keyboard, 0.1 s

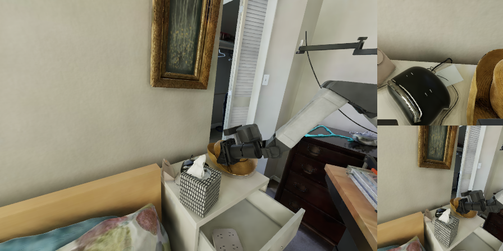R 163 370 595, -55 44 71, 79 -1 62, 23. Camera 482, 1 33 94, 100 -5 0

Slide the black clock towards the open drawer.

> a5 f1 q1
